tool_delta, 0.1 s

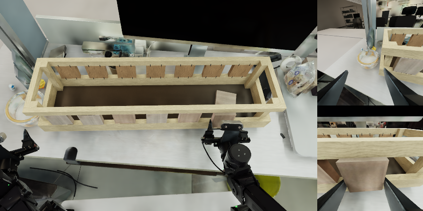R 258 758 324, 1 26 97, 100 -1 0, 77. L -460 706 243, -30 25 92, 95 1 31, 86. Camera 892, 3 89 46, 100 -3 0

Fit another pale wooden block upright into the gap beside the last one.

R504498505501502500459 L500500500500500500501
